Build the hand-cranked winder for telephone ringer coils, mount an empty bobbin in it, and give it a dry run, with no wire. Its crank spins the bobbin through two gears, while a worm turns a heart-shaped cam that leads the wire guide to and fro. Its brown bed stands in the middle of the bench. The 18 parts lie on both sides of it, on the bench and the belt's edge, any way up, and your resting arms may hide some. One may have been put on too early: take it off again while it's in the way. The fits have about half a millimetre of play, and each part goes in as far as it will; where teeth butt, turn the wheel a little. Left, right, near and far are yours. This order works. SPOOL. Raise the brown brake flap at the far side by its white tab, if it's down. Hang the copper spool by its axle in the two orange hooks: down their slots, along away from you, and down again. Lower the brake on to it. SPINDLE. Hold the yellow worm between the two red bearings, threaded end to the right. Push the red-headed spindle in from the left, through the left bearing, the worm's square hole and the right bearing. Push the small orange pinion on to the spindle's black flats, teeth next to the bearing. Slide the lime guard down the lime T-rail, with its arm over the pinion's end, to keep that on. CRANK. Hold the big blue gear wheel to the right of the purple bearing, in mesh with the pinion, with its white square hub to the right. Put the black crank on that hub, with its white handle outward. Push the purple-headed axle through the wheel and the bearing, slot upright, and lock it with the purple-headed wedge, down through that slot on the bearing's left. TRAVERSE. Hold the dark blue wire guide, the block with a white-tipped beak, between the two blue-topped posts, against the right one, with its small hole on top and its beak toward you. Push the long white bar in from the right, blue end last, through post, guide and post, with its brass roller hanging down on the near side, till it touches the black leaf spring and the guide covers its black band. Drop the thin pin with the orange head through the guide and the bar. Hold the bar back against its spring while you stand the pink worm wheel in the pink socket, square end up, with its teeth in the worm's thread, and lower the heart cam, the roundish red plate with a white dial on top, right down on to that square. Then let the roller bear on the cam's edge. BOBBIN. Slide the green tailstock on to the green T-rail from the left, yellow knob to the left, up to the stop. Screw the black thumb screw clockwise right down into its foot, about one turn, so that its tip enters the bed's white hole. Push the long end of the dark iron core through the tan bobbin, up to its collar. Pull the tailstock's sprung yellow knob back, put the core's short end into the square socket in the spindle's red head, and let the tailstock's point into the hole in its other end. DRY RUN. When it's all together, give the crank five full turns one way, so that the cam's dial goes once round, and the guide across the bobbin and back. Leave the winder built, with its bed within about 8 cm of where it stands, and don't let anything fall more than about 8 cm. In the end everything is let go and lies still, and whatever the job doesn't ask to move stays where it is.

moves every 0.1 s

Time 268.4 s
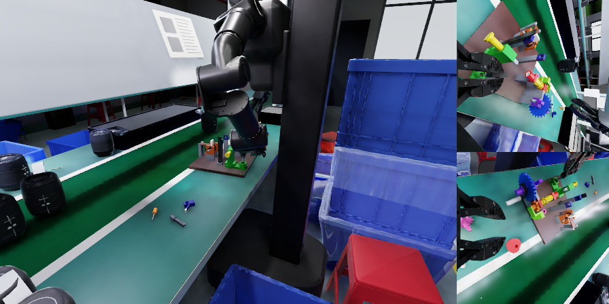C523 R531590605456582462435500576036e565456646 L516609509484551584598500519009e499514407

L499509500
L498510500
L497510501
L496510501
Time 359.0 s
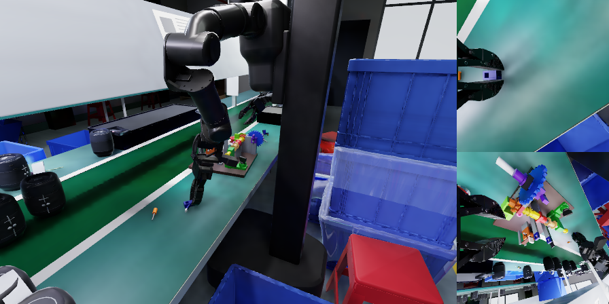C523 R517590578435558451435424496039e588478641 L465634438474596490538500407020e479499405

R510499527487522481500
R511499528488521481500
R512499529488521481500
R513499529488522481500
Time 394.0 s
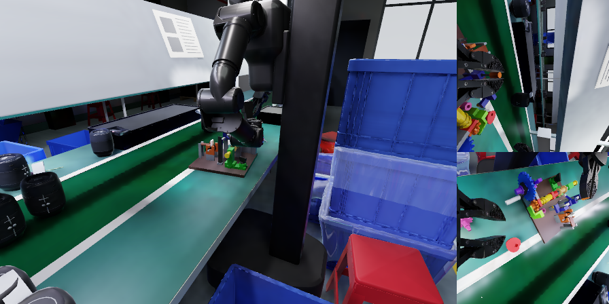C523 R531590606456582463436500577031e577456643 L493585538443511582582499557012e496534426

L500508500
L500513499
L500515499
L500512500
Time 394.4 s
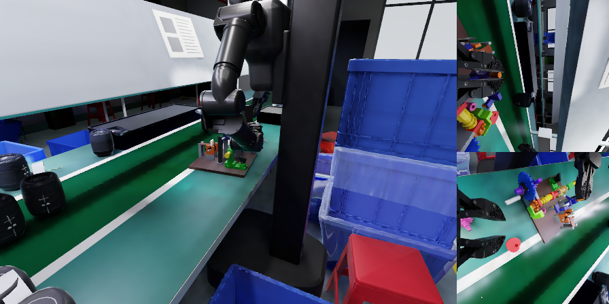C523 R531590606456582463436500577031e577456643 L493589538443511582582498557012e497535428

L500508500
L500504500
hold
hold
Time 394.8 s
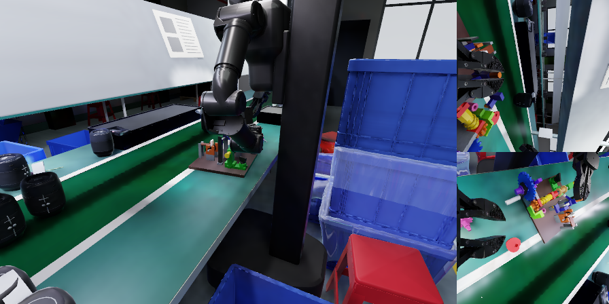C523 R531590606456582463436500577031e577457643 L493590538443511582582498557012e498536429

hold
R498507501499502501540 L500501500499500500520
R496514502499504502540 L500501500499500500520
R491529506498508503540 L500500499500500500516
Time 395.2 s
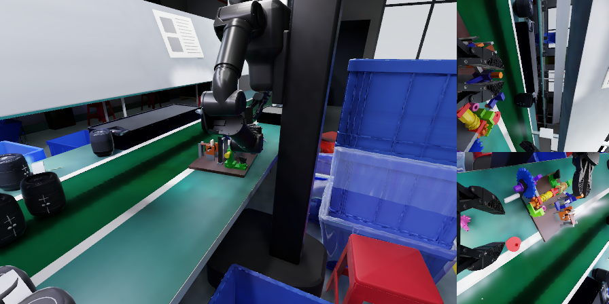C523 R530595606452580464439500579063e580463643 L493591538443512582582499557027e498536429

R486542509497512505531 L500499499500500500507
R484551510496514506520
R483555511496515507511
R485547511497514506500
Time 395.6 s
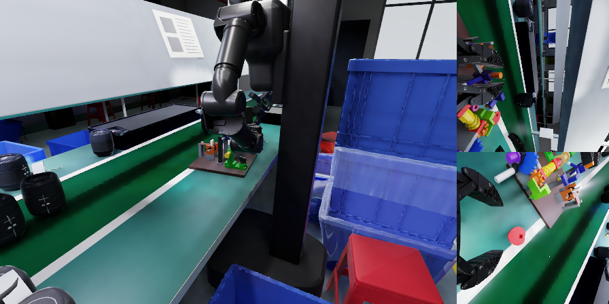C523 R523614609439573470456500590089e588487639 L493591538443512582582499557031e498536429

R487538510498511504500
R490524508499507503500
R493514506499505502500
R496506504
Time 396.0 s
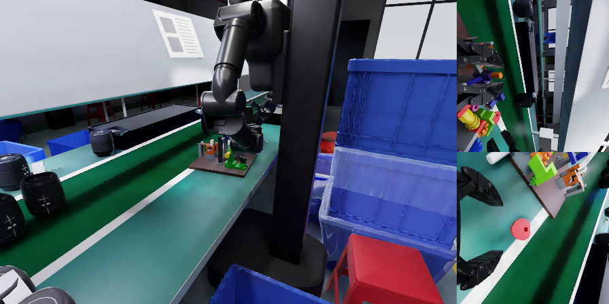C523 R521624611434571474465501594089e591500634 L493591538443512582582499557031e498536429

R497501502
R498499502
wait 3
R493500499
R487500496500501501500
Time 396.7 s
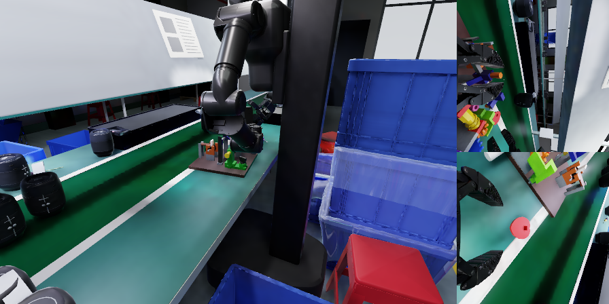C523 R519624612434571475465501594089e591501634 L493591538443512582582499557031e498536429

R473500489
R464501485500502502500
R464505488500502503500
R472513490
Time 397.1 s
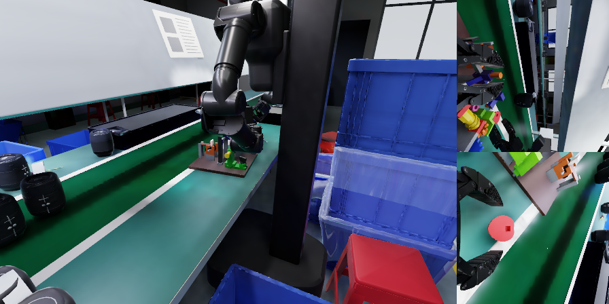C523 R507626606432569476467500594089e589506632 L493591538443512582582499557031e498536429

R483513495
R489508497
R496505500
R499502499
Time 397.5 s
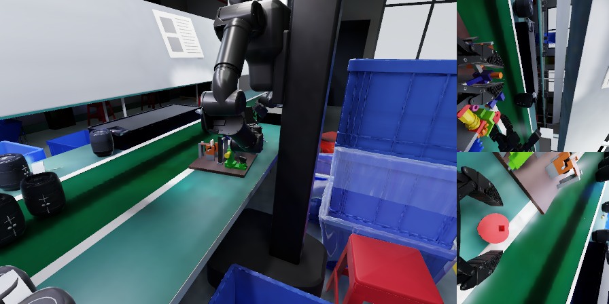C523 R503629605431569476468500595089e588511630 L493591538443512582582499557031e498536429

hold
hold
R500501500500500499460
R500501500500500499460
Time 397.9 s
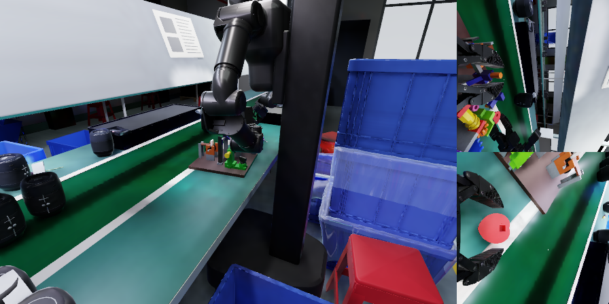C523 R503629605432569476467500595073e588511630 L493591538443512582582499557031e498536429

R499499500500500500460
R500500500500500500460
R500500500500500500460
R500500500500500500460
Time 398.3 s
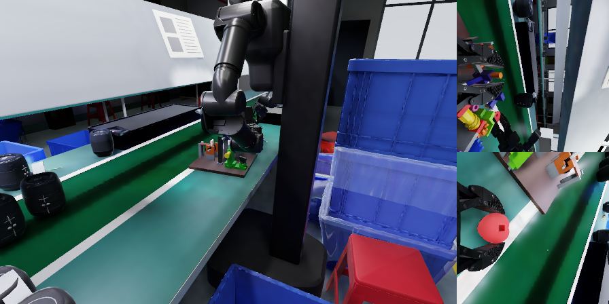C523 R503629605432569476467500595059e588511630 L493591538443512582582499557031e498536428

R500500500500500500460
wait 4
R502494501 L503499496
R504487501 L507498491
R508478504502498499490 L513496479
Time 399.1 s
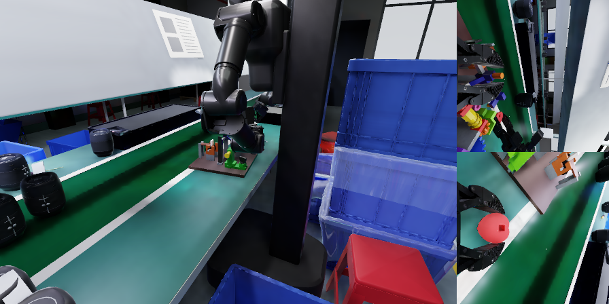C523 R504626606432569476467500594059e588507632 L494590535443511581582499557031e497534426

R510472505504497499490 L518494469499501499500
R513482510511492497490 L508489463492506496500
R516494511516488494490 L495482463487509495500
R517499516521485492490 L481481460483512495500
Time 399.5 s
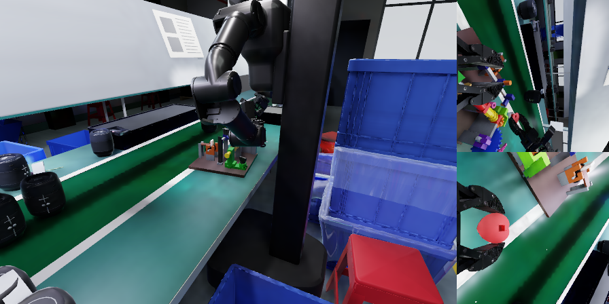C523 R510620611440578482454485588059e588496637 L496586520452526584587503549031e491519413

R518499518524482492490 L476485460481514494500
R518499518525481492490 L475490465484512496500
R518499518526482492490 L480493473487510497500
R518499518526482492490 L485497482491506498500
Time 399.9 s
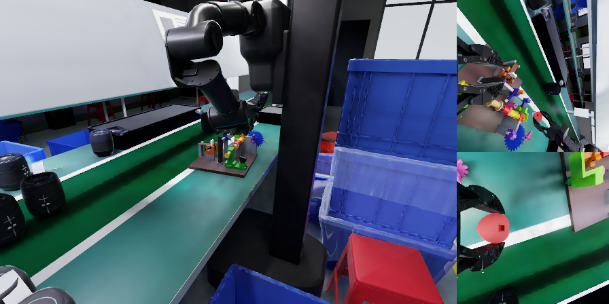C523 R518621620452588500430462561059e587490640 L488583506469548582594505533031e481493403

R519500517525482491490 L488497490495503499500
R520501516525482491490 L493499492496504499500
R520501515525482491490 L492499491495504499500
R522502513524482491490 L485500480490507498500
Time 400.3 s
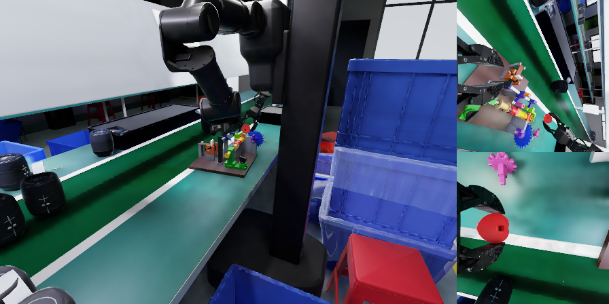C523 R525620630460589523413455521059e588494638 L486584501476556579597505526031e478483402

R523503514524482491490 L479501471486510496500
R525504514524483490490 L472504464483512496500
R526505516525483490490 L471507462481513496500
R525505517525482491490 L474510469485511498500
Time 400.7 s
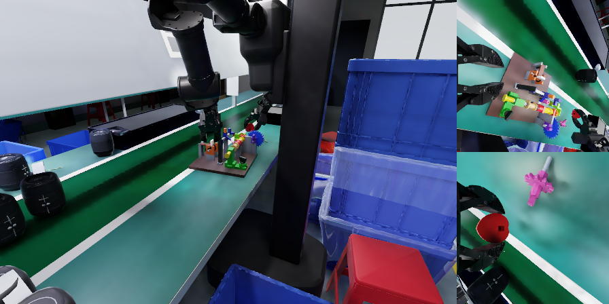C523 R533620637461580545408466481059e590502634 L478587485495576565600501508031e477465402

R525505518526482490490 L478511478489509499500
R523504518525483491490 L486510485493505499500
R521504517523484492490 L488506491496503500500
R518503515518487493490 L495503496
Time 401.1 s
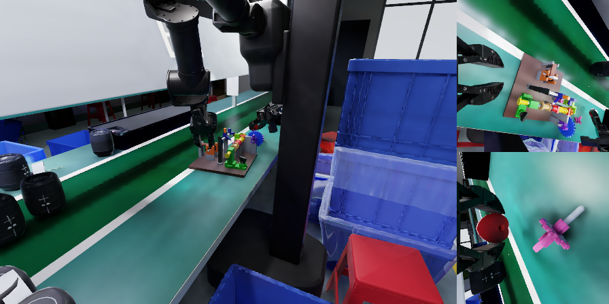C523 R541621645457566561414488451059e591510629 L473590479501582558600499500031e477463402

R514503512514490494490 L495501499
R509502508510494496490 L498500500
R507502504506496498490 L498500500
R503501501502498499490 L498500501
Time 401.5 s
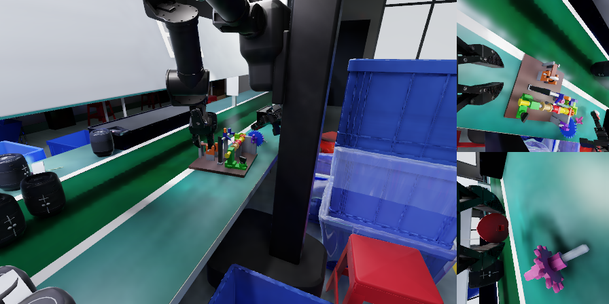C523 R544621648454560565418499443059e591513627 L473591479501582558600499500031e477463402

R502501500 L498500501
hold
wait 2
R501505500502500501490
R501509500503500502490
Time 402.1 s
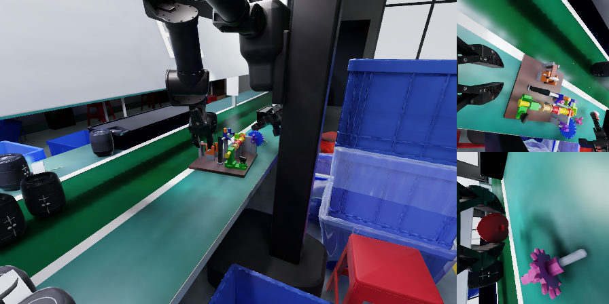C523 R544622648454559566418500443059e591515625 L473591479501582558600499500031e477463402

R501516498504499504490
R500520498505499505490
R502518499504500503490
R501513500
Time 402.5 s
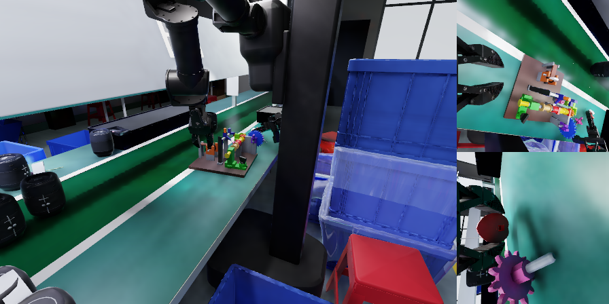C523 R544629647450553569419498442059e591524617 L473591479501582558600499500031e477463402

R501507501
R500505500
R500503500
hold
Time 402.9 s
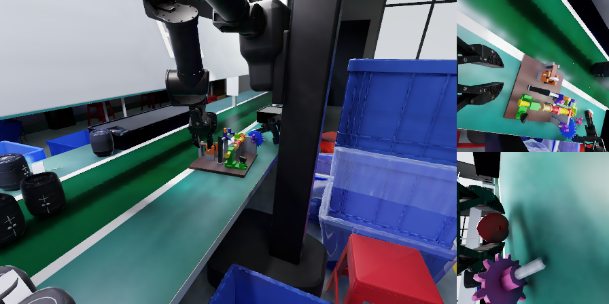C523 R544631648450552569418499442059e590526615 L473591479501582558600499500031e477463402

hold
hold
R500500499500500500520
R500500499500500500520
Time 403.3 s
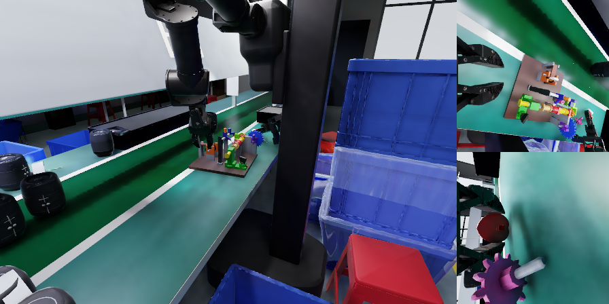C523 R544631648450552569418498442065e590526615 L473591479501582558600499500031e477463402

R500500499500500500517
R500500500500500500508
hold
hold
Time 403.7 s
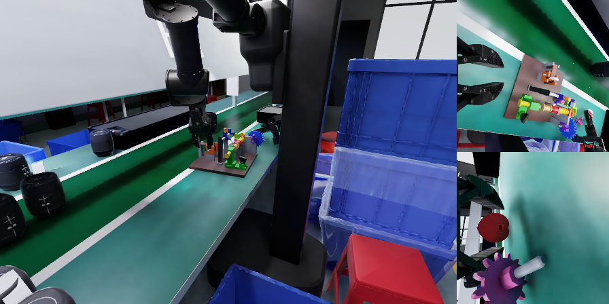C523 R544631648450553569418498442078e590526615 L473591479501582558600499500031e477463402

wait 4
R503496495
R507493491
R513488483499501500500
R517484477499502500500
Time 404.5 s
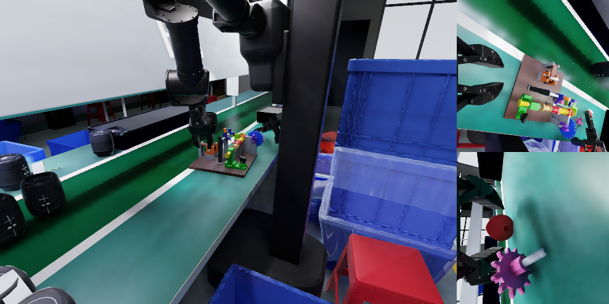C523 R547627643451552570418498443078e592525615 L473591479501582558600499500031e477463402

R514487479496508500500
R510491486493514500500
R502492491489521502500e507490505
R500493493487526503500e506491505
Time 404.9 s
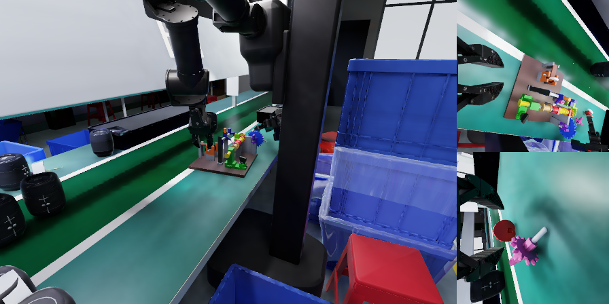C523 R552624638468560573407493465078e594522617 L473591479501582558600499500031e477463402

R499492493486528503500
R498492492486528503500
R496491492486529504500
R495491493486529504500
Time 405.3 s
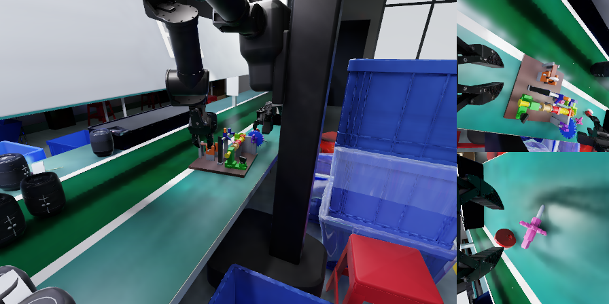C523 R553621634497575567401488510078e593519620 L473591479501582558600499500031e477463402

R495491493487529504500e501497503
R494491493487529503500e503498500
R497492493486529503500
R496492494487529504500
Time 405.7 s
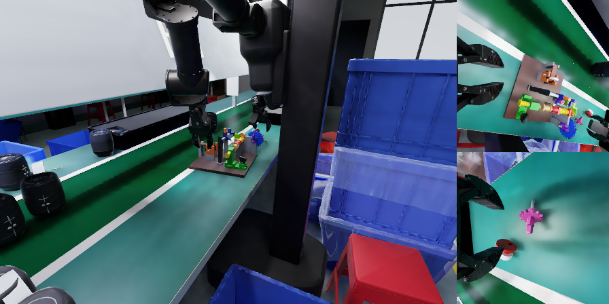C523 R554619631520586546415492552078e593518621 L473591479501582558600499500031e477463402

R496491495487529504500
R495491494487529503500
R495489496488529503500e509503490
R495491495488529504500e512507484
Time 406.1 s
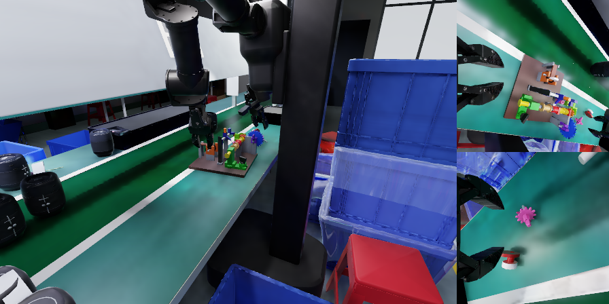C523 R553616627531594517444503583078e594518620 L473591479501582558600499500031e477463402

R499493495487530503500
R498492495487530503500
R497492498489528503500
R498493497490526502500
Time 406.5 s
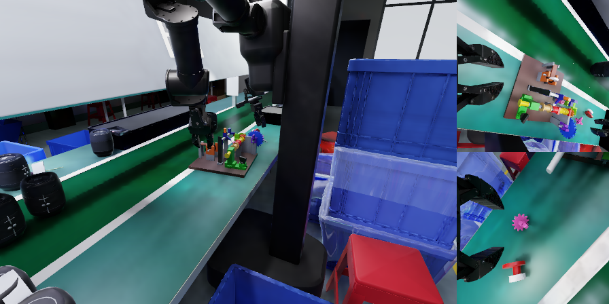C523 R553613624529595486482520596078e597520616 L473591479501582558600499500031e477463402

R499494498491521501500
R499496499493516501500
R499497500496511501500
R500498499497507501500
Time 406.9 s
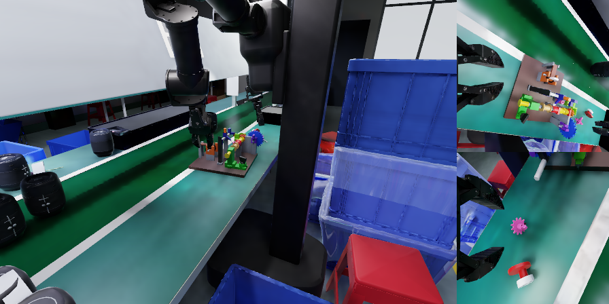C523 R552611623523593472501528596078e597522614 L473591479501582558600499500031e477463402

R500499498498503500500
hold
hold
hold
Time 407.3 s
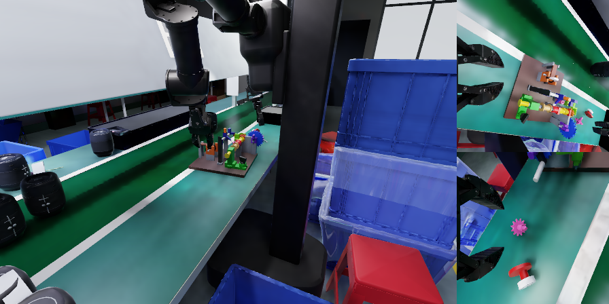C523 R553611622523593470503530595078e597522614 L473591479501582558600499500031e477463402

hold
R496506499500500500468
R493511497500500500468
R486522493500500500475
